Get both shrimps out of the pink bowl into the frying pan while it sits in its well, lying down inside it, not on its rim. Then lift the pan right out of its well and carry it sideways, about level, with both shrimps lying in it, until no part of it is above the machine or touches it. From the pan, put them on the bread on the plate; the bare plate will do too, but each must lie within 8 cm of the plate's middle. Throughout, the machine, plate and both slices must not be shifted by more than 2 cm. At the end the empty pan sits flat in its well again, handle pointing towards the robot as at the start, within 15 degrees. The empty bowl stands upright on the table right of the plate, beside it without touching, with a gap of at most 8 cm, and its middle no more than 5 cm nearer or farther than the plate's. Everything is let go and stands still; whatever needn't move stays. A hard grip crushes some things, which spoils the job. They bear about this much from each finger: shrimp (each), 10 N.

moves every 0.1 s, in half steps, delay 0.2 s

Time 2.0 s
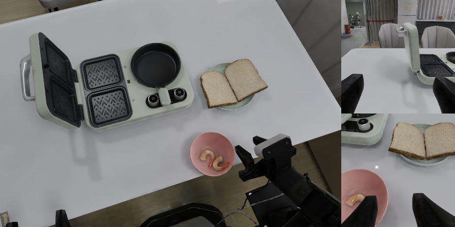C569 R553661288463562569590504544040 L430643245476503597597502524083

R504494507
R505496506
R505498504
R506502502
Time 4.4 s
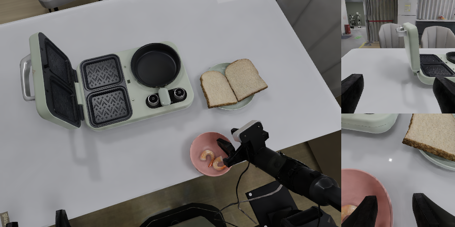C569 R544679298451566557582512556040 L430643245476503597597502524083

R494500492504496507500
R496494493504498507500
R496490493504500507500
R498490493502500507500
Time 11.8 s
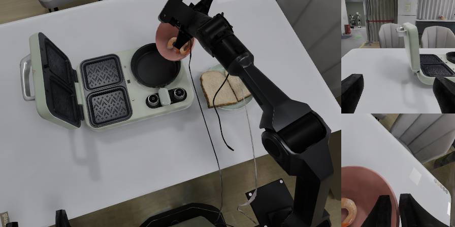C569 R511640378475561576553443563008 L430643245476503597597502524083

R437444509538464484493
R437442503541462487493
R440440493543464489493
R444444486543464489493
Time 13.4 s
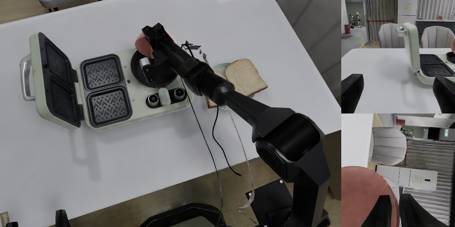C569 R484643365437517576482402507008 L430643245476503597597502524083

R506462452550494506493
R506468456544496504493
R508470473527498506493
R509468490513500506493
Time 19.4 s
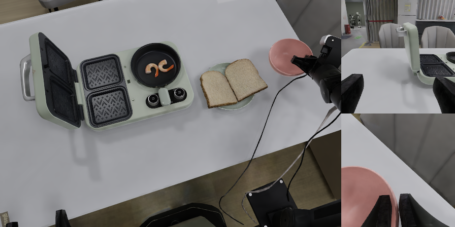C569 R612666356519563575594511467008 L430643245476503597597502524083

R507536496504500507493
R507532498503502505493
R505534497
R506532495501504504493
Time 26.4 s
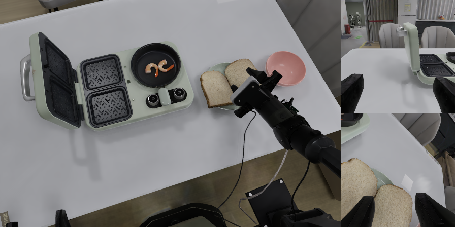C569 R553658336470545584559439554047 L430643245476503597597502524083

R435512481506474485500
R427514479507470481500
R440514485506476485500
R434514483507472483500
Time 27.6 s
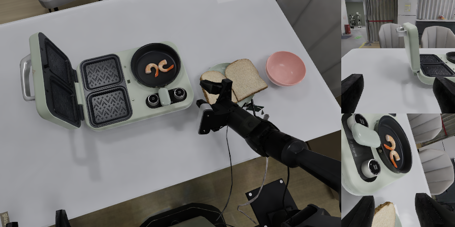C569 R523659326446545571510420559047 L430643245476503597597502524083

R451520488509480484500
R455520489509482484500
R455516489509482484500
R464516494506486485500
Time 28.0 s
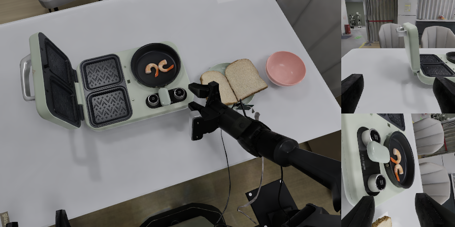C569 R516659324442546567496416553047 L430643245476503597597502524083

R470518496504488487500
R474518497503490488500
R476518495503490490500
R476518495503490490500
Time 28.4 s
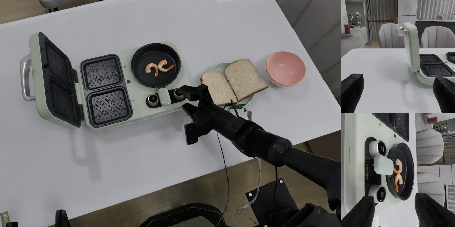C569 R511659322439546565485413547047 L430643245476503597597502524083

R474518495503490490500
R476518495503490490500
R482518497500494492500
R487516501499496496500
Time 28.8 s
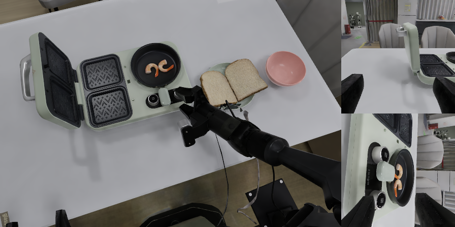C569 R508660321438547563478413543047 L430643245476503597597502524083

R489516501
R491516502
R491514502
R491514502
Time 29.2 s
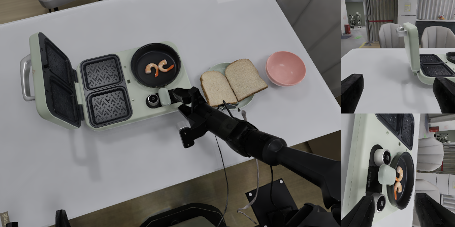C569 R507660321438547562476412542047 L430643245476503597597502524083

R494510500
R496504501
hold
hold
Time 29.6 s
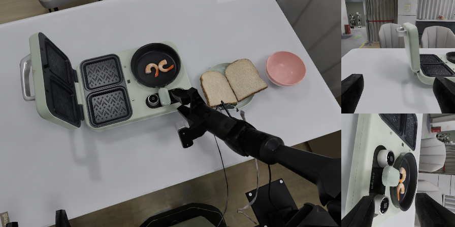C569 R507662321438549562475413543047 L430643245476503597597502524083

hold
hold
R494502500503500505500
R487506502504502507500
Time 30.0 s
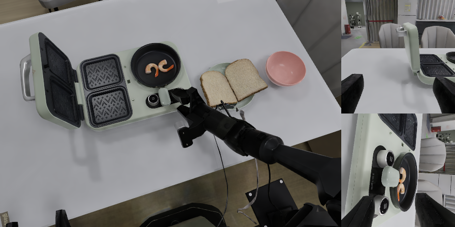C569 R507662321438548562475413543047 L430643245476503597597502524083

R474512509513504514500
R466518515519506522500
R464514525522506523500
R468508532522504523500
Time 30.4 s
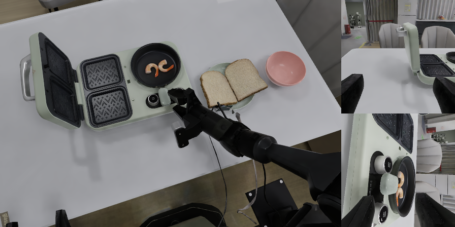C569 R503663322435543563480411540047 L430643245476503597597502524083

R472498533522502519500
R471492535520502516500
R483492522514502510500
R495494511507502504500
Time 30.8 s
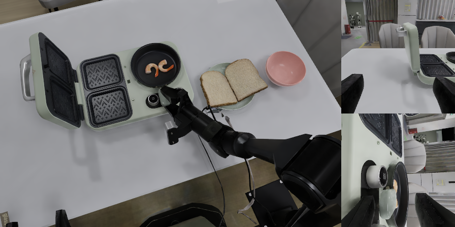C569 R497666327432528568492405531047 L430643245476503597597502524083

R501496502504500501460
R504496501502500499460
R503492503502500499468
R503484503504502501487
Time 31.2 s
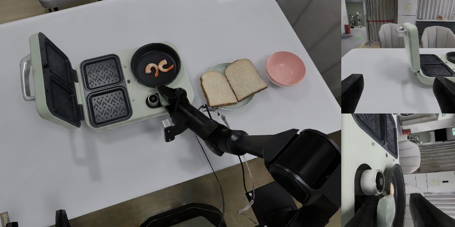C569 R495667329432524569494404528023 L430643245476503597597502524083

R502486501504502501487
R502488501502500501487
R502482501503500503490
R502480501503500503490
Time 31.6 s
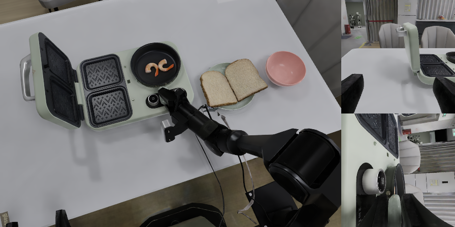C569 R495667329432524569493404527013 L430643245476503597597502524083

R500464500509500505490
R500448500513502504490
R500432500515502504490
R499416502519500506490
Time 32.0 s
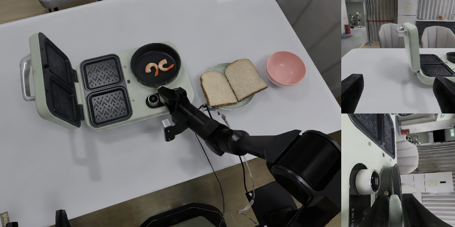C569 R495665329432523570494404526012 L430643245476503597597502524083

R498430499517500505490
R496450501515498504490
R496466501512498503490
R496472501511500505490
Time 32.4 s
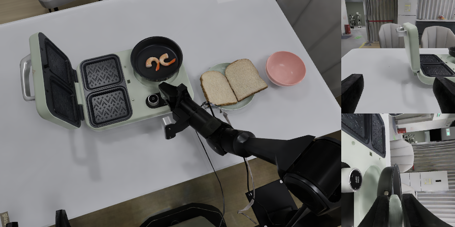C569 R496658329433520571495403523012 L430643245476503597597502524083

R496470501511500505490
R495470503511498505490
R496472501511498505490
R497474503509500505490
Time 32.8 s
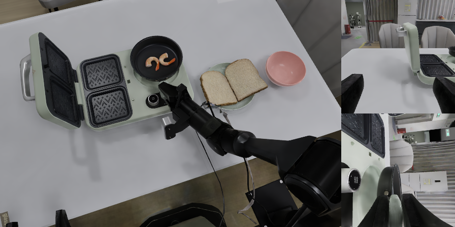C569 R496657329433520571495403522012 L430643245476503597597502524083

R496482501506500502490
R498490501
R498496501
hold
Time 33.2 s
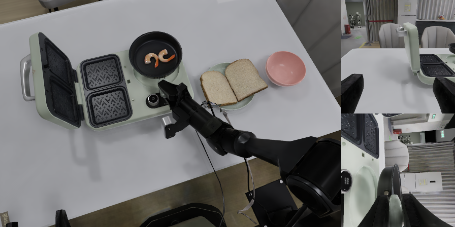C569 R495655329432516572496402518012 L430643245476503597597502524083

hold
hold
hold
hold
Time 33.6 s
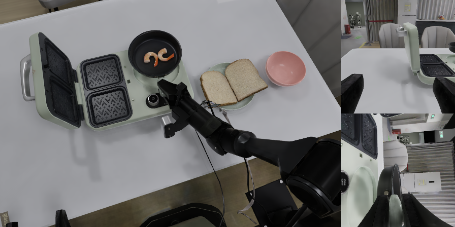C569 R495654329432515572497402518012 L430643245476503597597502524083

R520504495499502498490
R540506493495504494490
R567508486493508494490
R587514481492510491490
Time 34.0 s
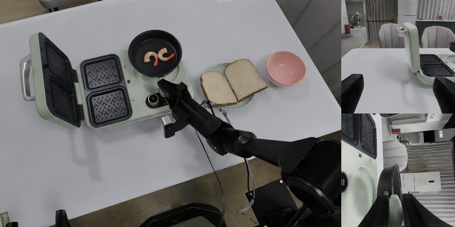C569 R495653329432515572497402517012 L430643245476503597597502524083

R595520480490512491490
R571522483492508491490
R569520484493510494490
R576520482493512494490
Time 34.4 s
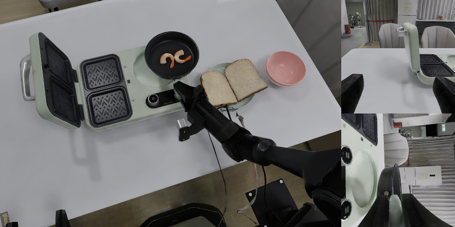C569 R508652326437517575496402519012 L430643245476503597597502524083

R591520480493514494490
R573520486493512496490
R572522487493514496490
R577524487491516495490
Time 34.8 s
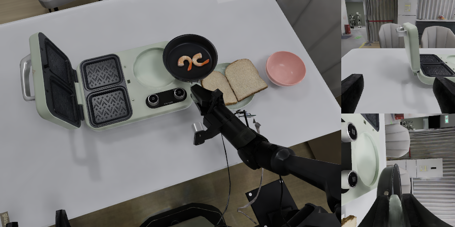C569 R519651324442519579495402520012 L430643245476503597597502524083

R590528484491518495490
R572530487491514495490
R571534479482516503490
R573534471474520511490
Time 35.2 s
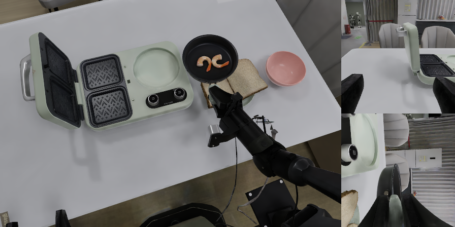C569 R531650322449519584497402520012 L430643245476503597597502524083

R557536475476516510490
R524534480470510518490
R494530484465504527490
R484522485460504536490
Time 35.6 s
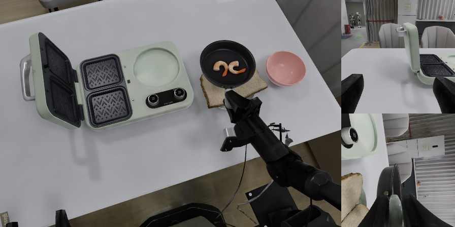C569 R540649318455521587505403525012 L430643245476503597597502524083

R478516490460504538490
R484506497460508538490
R491504504462512539490
R496504507461514541490
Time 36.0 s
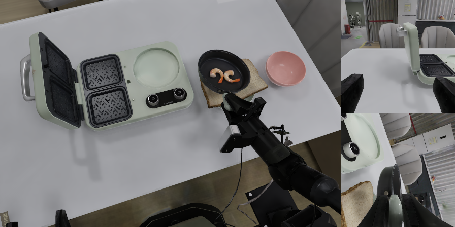C569 R539647316453525585524411539012 L430643245476503597597502524083

R500504508461516541490
R502504509463516541490
R502506509463516541490
R506508508465516542490
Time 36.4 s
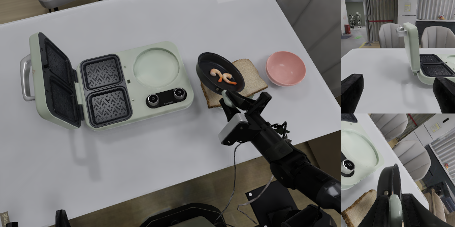C569 R538643316453526584546426549012 L430643245476503597597502524083

R509508505465516542490
R515510506468518541490
R520514510469520541490
R526518520472522540490
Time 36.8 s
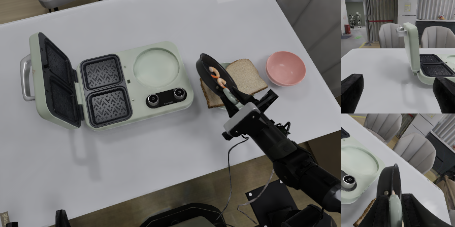C569 R538639316454526585566447553012 L430643245476503597597502524083

R530520527472524538490
R531524530475522535490
R529524531479522531490
R527530529480520527490
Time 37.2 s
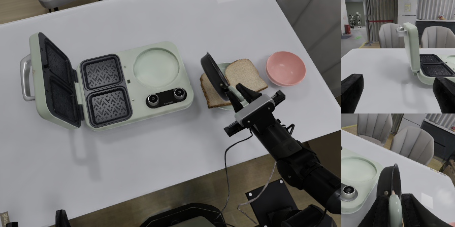C569 R542637318458525587581469549012 L430643245476503597597502524083

R525530528482518526490
R527532529484518527490
R526532526485518525490
R525534522487516523490
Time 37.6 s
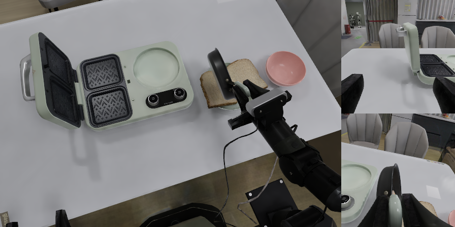C569 R546637320463524590590485541012 L430643245476503597597502524083

R528540518485516525490
R529544517484516527490
R527548514485516525490
R528550512485516525490
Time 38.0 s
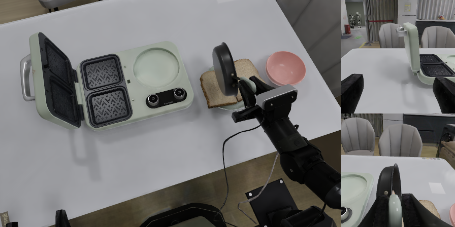C569 R550636323467521592594500534012 L430643245476503597597502524083

R530548511484516527490
R533548509483518529490
R533548507483518530490
R536552506480520532490
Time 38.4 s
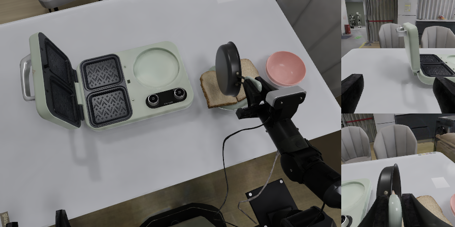C569 R554637324472519594595514526012 L430643245476503597597502524083

R538556505480520534490
R517540505481510515490
R494524505485498496490
R474510503489486474490
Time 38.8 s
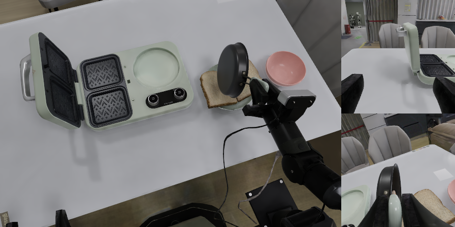C569 R558639324477518596593532516012 L430643245476503597597502524083

R462498504494480463490
R454496501499476454490
R452498501500474450490
R450504500500474450490
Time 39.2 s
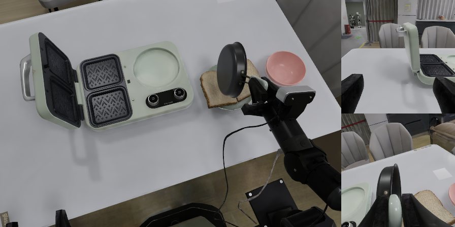C569 R555636324474521594595523521012 L430643245476503597597502524083

R450510500500474450490
R446516499502472451490
R446518499504472451490
R444522499506472452490
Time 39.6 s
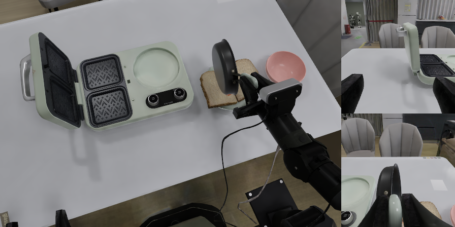C569 R548631323466523591593498536012 L430643245476503597597502524083

R444526499508474452490
R446534501509474453490
R447540503509476453490
R450546507509478455490
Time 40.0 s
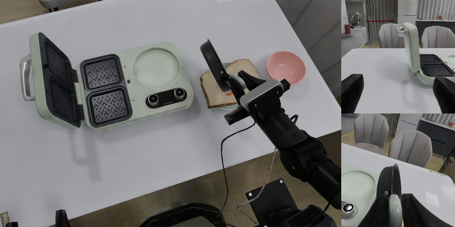C569 R539628321457524587583472549012 L430643245476503597597502524083

R450546508513476454490
R449546512515478456490
R448546514518478457490
R446546516521478456490
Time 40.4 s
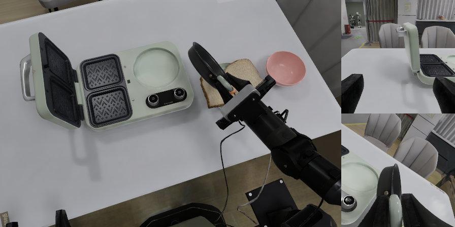C569 R532630320451526583567450555012 L430643245476503597597502524083

R444546515523478457490
R439548516524476459490
R437548515526476460490
R433554516528476462490
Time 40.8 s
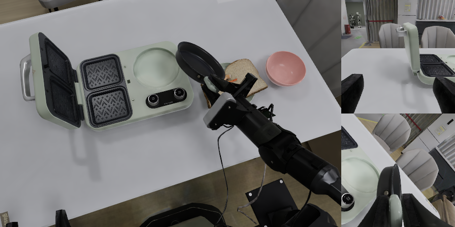C569 R524633321446526580547430554012 L430643245476503597597502524083

R429556517528476462490
R430560519529478463490
R432560518531478463490
R436562519533480464490
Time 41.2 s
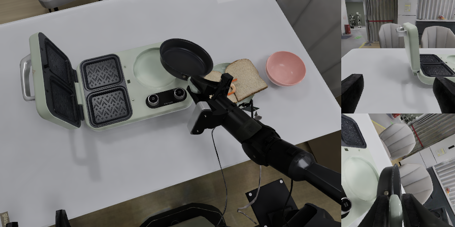C569 R514639323440524576525415547012 L430643245476503597597502524083

R441562518535480464490
R441570518528484475490
R443572517520488483490
R448568514511490491490
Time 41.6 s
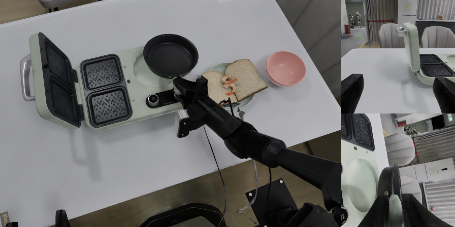C569 R504647326435522573503405532012 L430643245476503597597502524083

R457558513508494494490
R474552509503496497490
R488546505
R498540501
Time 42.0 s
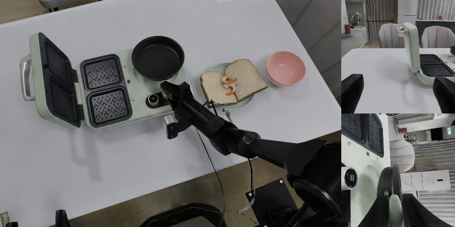C569 R496656328432521570496403525012 L430643245476503597597502524083

R500534500
R500532500
R501532498
R502532499
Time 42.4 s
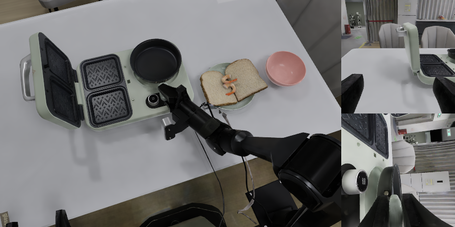C569 R495661329432520570496403524012 L430643245476503597597502524083

R502532499
R503528497
R503524497
R503518497
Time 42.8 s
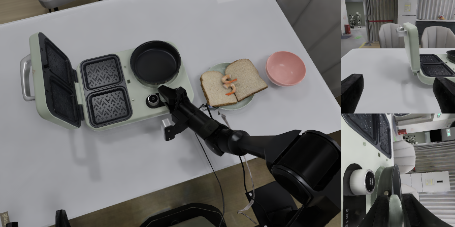C569 R495664329432520570496403524012 L430643245476503597597502524083

R505516497
R505514497
R505514497
R505514497
